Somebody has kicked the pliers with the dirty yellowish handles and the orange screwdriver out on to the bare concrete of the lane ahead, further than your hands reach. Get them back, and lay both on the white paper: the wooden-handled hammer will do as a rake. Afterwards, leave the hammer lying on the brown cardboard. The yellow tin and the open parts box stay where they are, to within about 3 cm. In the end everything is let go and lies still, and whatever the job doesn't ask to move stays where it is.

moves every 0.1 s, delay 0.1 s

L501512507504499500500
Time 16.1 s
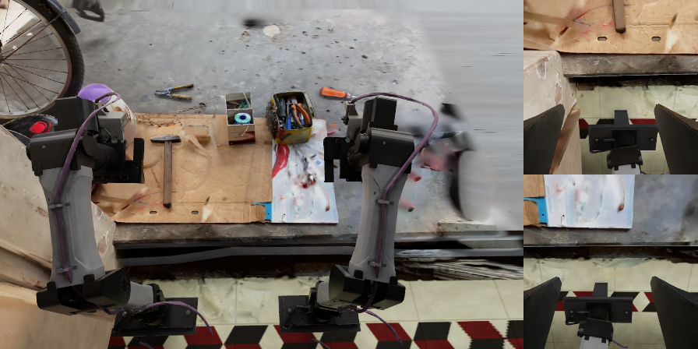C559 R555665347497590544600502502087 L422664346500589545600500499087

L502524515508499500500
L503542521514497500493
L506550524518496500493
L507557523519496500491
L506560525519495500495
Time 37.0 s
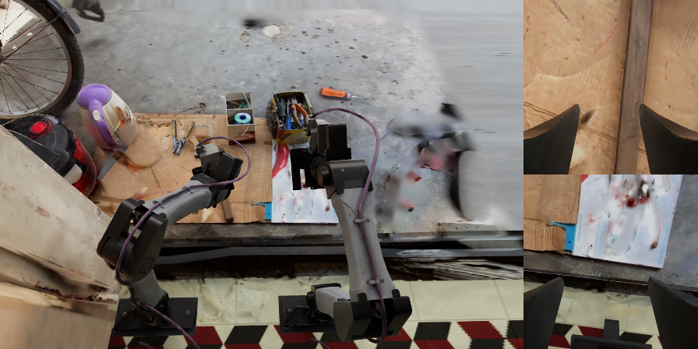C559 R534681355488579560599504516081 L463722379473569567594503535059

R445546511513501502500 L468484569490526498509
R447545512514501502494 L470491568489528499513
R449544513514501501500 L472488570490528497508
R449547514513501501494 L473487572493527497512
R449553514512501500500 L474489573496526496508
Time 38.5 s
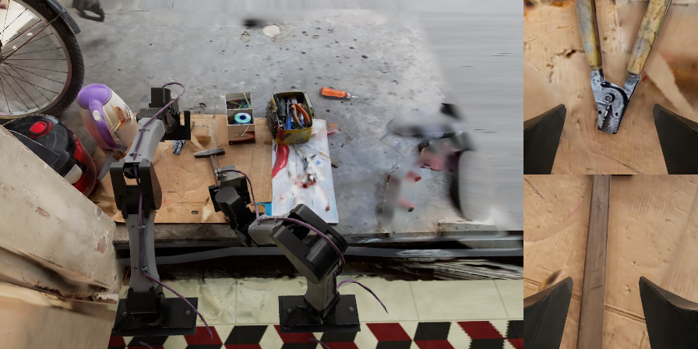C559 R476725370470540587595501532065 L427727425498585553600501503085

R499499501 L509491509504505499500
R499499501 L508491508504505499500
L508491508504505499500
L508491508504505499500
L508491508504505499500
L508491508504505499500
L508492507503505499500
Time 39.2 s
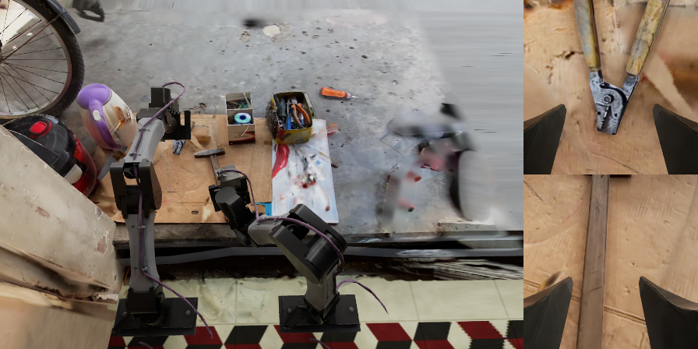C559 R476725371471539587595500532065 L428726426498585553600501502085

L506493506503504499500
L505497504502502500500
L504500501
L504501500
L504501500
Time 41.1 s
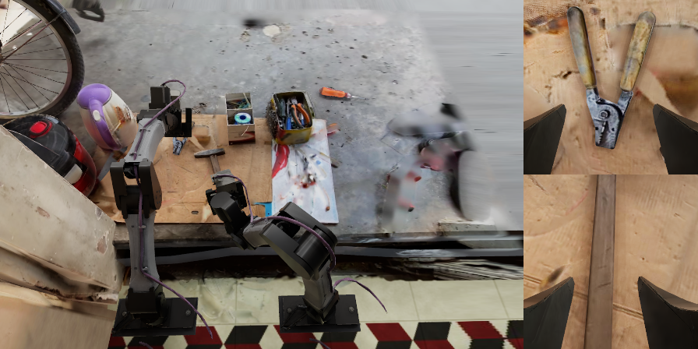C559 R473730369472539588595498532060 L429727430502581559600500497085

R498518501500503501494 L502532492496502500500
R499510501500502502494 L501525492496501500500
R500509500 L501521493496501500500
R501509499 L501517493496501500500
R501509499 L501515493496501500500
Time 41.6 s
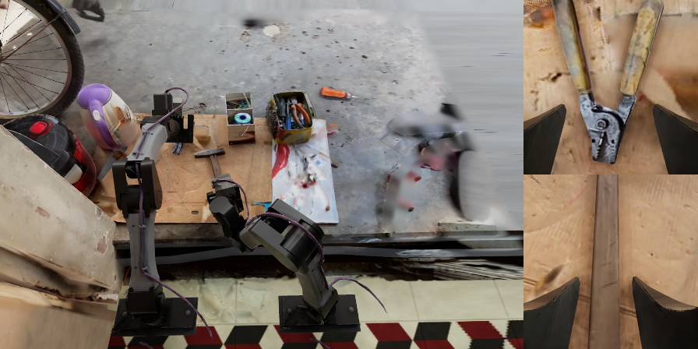C559 R472735370473537589596499530051 L429733429502581558600501495085

R501509498498500499460 L501514493497501500460
R502509498498500499460 L501513493497500500460
R502509498498500499466 L501513493496500500460
R502509497497500499475 L502512492496500499460
R502509497497500499475 L502512493496500499460
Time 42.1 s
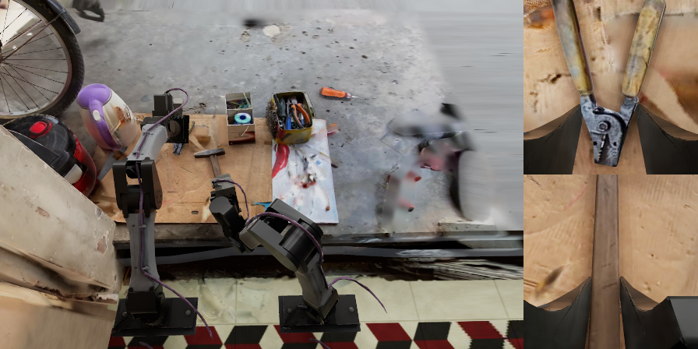C559 R472735370473536589596500529026 L429734430502581558600501495052

R502508498498500499475 L502512493496500499460
R504498494500500499490 L498500493496500499490
R507488489503500500490 L494488493496500499490
R511469482507500501490 L487467494
R514450476511500502490 L480447501
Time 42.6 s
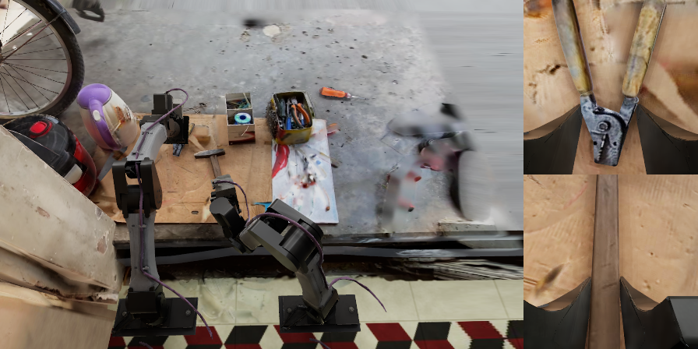C559 R473735369473536589596499529026 L428733426503585553600500495052

R516431479515500504490 L482438496505501500490
R518420483518501506490 L488439488508502500490
R527410488520502506490 L501453458506503500490
R535409488520503505490 L512456439506504500490
R545414494518504502490 L517458427506505500490
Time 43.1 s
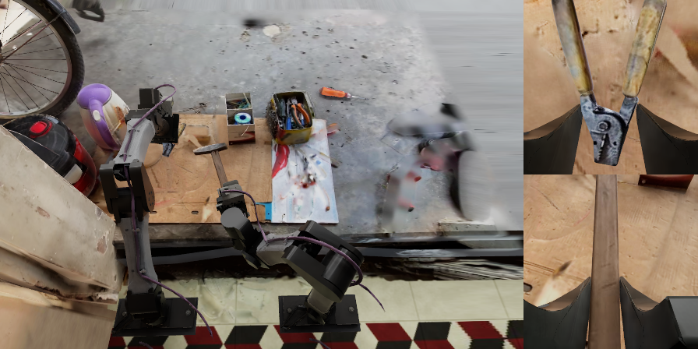C559 R480713360469522593595497532026 L423723417503586551600500495052

R553421499516505500490 L521462427507505500490
R562438512512507498490 L527471432506505499490
R566451521509507496490 L535478436504505499490
R567467531506507495490 L543483445504505499490
R564473536505506495490 L547485452504503499490
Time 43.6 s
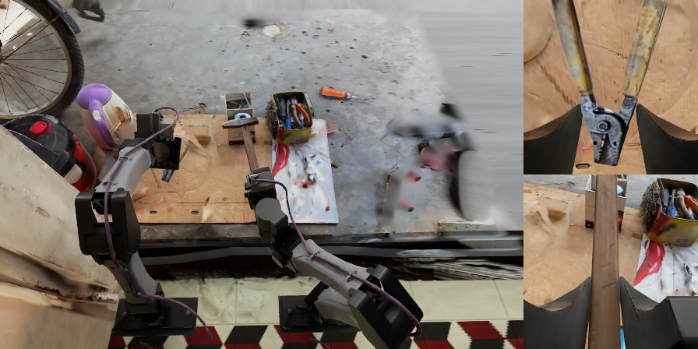C559 R504691364482512598597489520026 L432716388506585552599500489052

R562473542505505495490 L552487461505501500490
R561471547505504495490 L555489466505499500490
R560470551505503494490 L559492473504498500490
R561473552505503493490 L561493478504496499490
R560474553505503493490 L565495485504495499490
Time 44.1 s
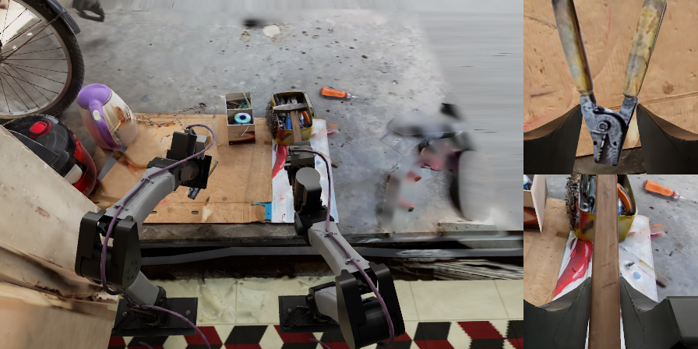C559 R536693383501518598598480503026 L457716374511585552598500479052

R561473555506503492490 L568497489504494499490
R561472559507503491490 L571499495503494500490
R561471561507502490490 L573498500504493499490
R558473564506501490490 L574495502505493499490
R557475566506500489490 L575494502506493498490
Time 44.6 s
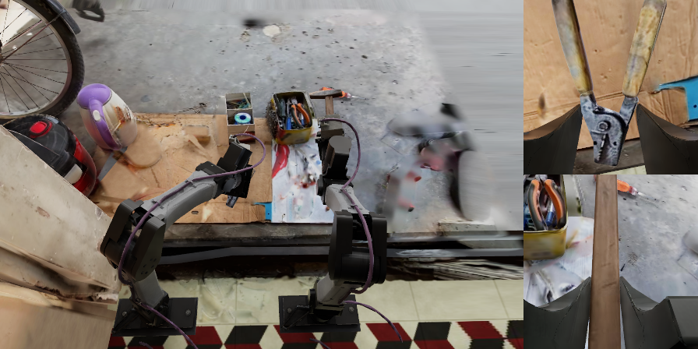C559 R564697406514523596595470493026 L488720368512586550597501476052

R553478569505498489490 L576494502506494498490
R550482571505496489490 L576494501506494498490
R547483574504494489490 L573495501505494498490
R545483577505493488490 L572496501506494498490
R538478568506492489490 L552501503506494497490
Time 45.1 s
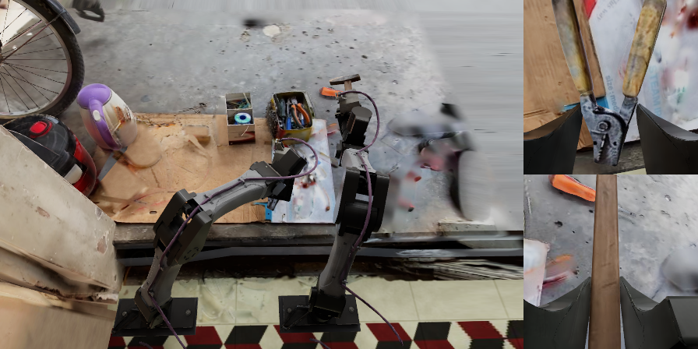C559 R586705435517528595592461495026 L521723368512586550597502475052

R532474558507493490490 L535505504506495497490
R523467541507494492490 L515510504505495498490
R517461531509495493490 L508511507506495498490
R510458518510496494490 L503510505505495499490
R506457510510496495490 L497514502503496501490
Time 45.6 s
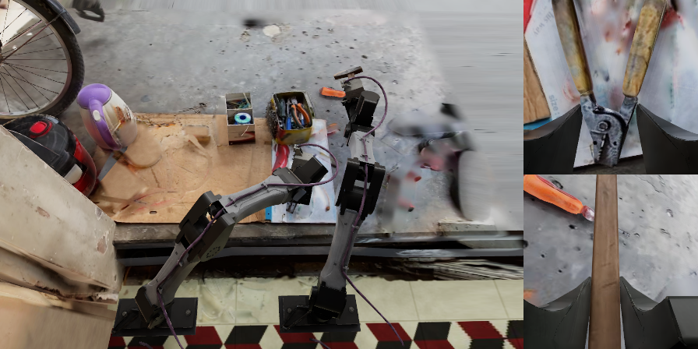C559 R595711454514530594589454501026 L534729368514584552597499476052

R505459506509497497490 L494515500502496503490
R505460505509497497490 L494513498502497503490
R506461505509498497490 L495507499503497502490
R506463504509498497490 L496502500503497502490
R506463504509498498490 L496500500503497502490
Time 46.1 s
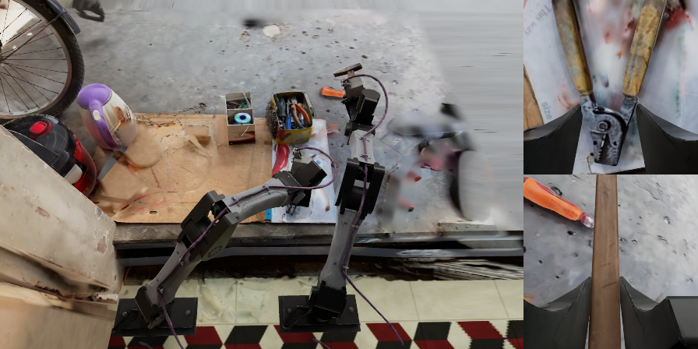C559 R595710455513529595588453502026 L534734368514584553597499476052

R506463504509498498490 L496499500503497502490
R506463504509498498490 L496499500503497502490
R506463504509499498490 L496499500503497502490
R506463504509499498490 L496499500503497502490
R505466503508499498490 L496499500503497502490
R504469503507499498490 L496500500502497501490
R504470502506499498490 L498499499
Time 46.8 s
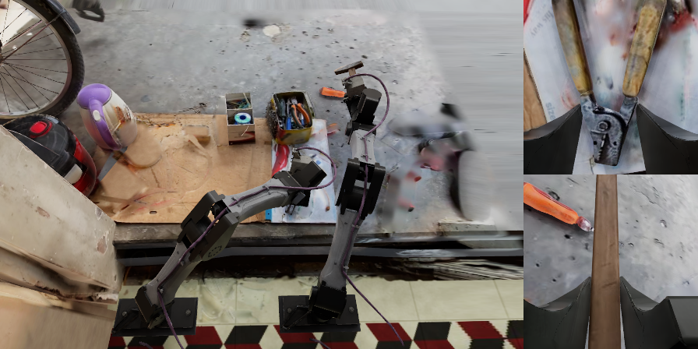C559 R596708455513527595588452501026 L533734369512583554598501478052

R503470503506499498490 L500498499
R503470503506499498490 L500498499
R503471502506499498490 L500498499
R503473502506499498490 L500498499
R503474502506499499490 L500498499
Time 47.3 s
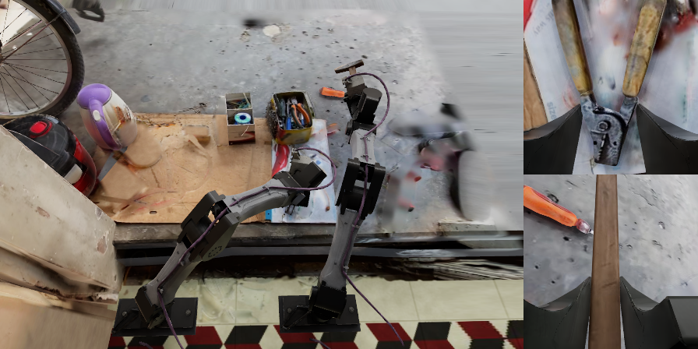C559 R596707456513527595588452501026 L532734369511583555598501479052

R503474502506499499490 L500498499
R503474502506499498490 L500498499
R503474502506499498490 L500498499
R503474502505499498490 L500498499
R503474501505499499490 L500498499
R503474502506499499490 L500498499
R503474502506499499490 L500498499
R503474502506499498490 L500498499
R503474502506499498490 L500498499
R503474502505499498490 L500498499
R503474501505499499490 L500498499500501500526
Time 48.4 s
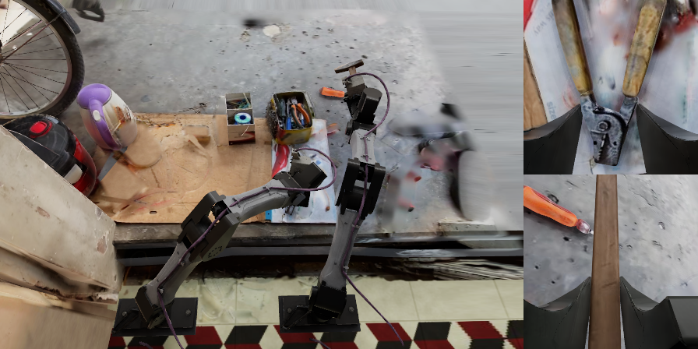C559 R596707456513527596588452501026 L532734369510583555598501480052

R503474502506499499490 L500498499500501500526
R503474502506499499490 L500498499500500500522
R503474502506499498490 L502496500
R504474502506499498490 L502496500
R503474501506499498490 L502496500
R504474501506499499490 L502496500
R504485504500498499490 L502480500
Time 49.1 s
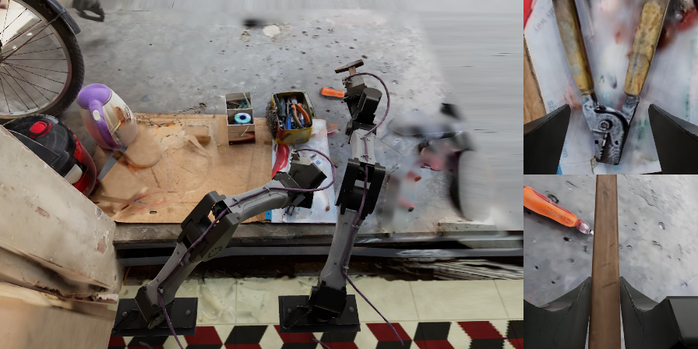C559 R596707456513526596588452501026 L532735369510583555598502480076

R504495507494498499490 L502464500
R505506510491498498490 L491447502501499498500
R505515511491497497490 L484432506503498494500
R504514510495498497490 L460435505503496493500
R503510508499498497490 L438450504502493494500
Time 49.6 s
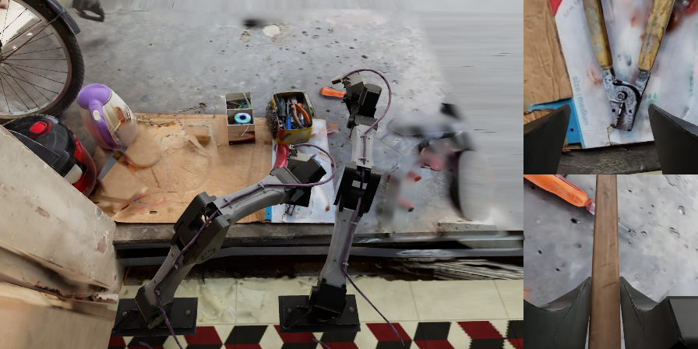C559 R597717457511542590588454511026 L526723365507584553598504480076

R502502506501499497490 L420470502498492498500
R501501503500499497490 L418481500497492500500
R501499495498499498490 L421483497496494500500
R501498487495500498490 L423480496497495499500
R499498477493500498490 L422479496497496499500
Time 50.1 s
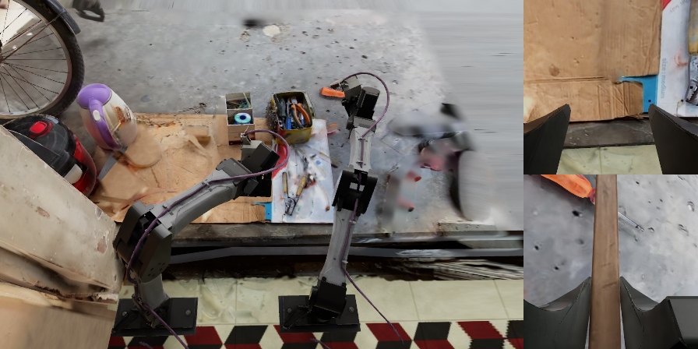C559 R597721458511543589587453512026 L493709364502584554600501495076

R497494469491500498490 L422480495496496499500
R496494463492500498490 L422481494496496500500
R496493460494499498490 L423482494496497500500
R496493454494499499490 L424482494496498499500
R497492450494500499490 L424483494495499499500
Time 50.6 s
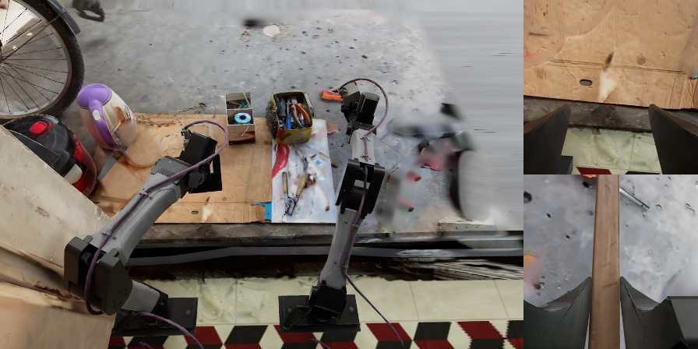C559 R596722447513550586587453515027 L458699360495585552600501510076

R497492445494500499490 L425483494495499499500
R497491441494500498490 L427483494496500499500
R497491439495499498490 L438481498498502498500
R497491438495499498490 L449477502501503498500
R497491439496499498490 L467478506502505498500
